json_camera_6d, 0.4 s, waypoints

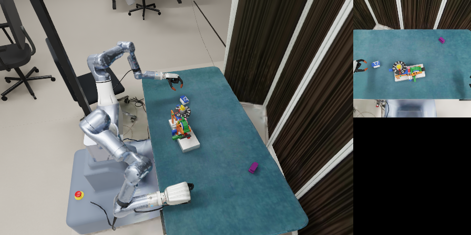R 44 347 1004, 27 5 96, 87 -44 -23, 44, tips -24 93 113, -39 129 134, -34 77 77, -48 82 64, -65 80 58. L 11 -217 1579, 44 90 3, 87 -44 21, 42, tips -4 95 121, 12 126 148, 13 82 72, 32 78 72, 49 80 66. Camera 1142, -1 -67 -75
{"right": {"position": [0.044, 0.347, 1.004], "rotation": [-0.416, -0.895, 0.162, 0.867, -0.443, -0.226], "gripper": 0.044, "thumb": [-0.024, 0.093, 0.113], "index": [-0.039, 0.129, 0.134], "middle": [-0.034, 0.077, 0.077], "ring": [-0.048, 0.082, 0.064], "little": [-0.065, 0.080, 0.058]}, "left": {"position": [0.011, -0.217, 1.579], "rotation": [-0.206, 0.065, 0.976, 0.873, -0.439, 0.214], "gripper": 0.042, "thumb": [-0.004, 0.095, 0.121], "index": [0.012, 0.126, 0.148], "middle": [0.013, 0.082, 0.072], "ring": [0.032, 0.078, 0.072], "little": [0.049, 0.080, 0.066]}}

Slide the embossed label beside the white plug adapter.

{"right": {"position": [0.044, 0.347, 1.004], "rotation": [-0.415, -0.895, 0.161, 0.867, -0.443, -0.227], "gripper": 0.050, "thumb": [-0.023, 0.093, 0.113], "index": [-0.039, 0.129, 0.134], "middle": [-0.034, 0.078, 0.077], "ring": [-0.048, 0.082, 0.064], "little": [-0.065, 0.080, 0.058]}, "left": {"position": [-0.081, -0.291, 1.546], "rotation": [-0.101, -0.217, 0.971, 0.796, -0.603, -0.052], "gripper": 0.048, "thumb": [-0.004, 0.095, 0.121], "index": [0.012, 0.126, 0.147], "middle": [0.013, 0.082, 0.071], "ring": [0.032, 0.078, 0.072], "little": [0.049, 0.080, 0.066]}}
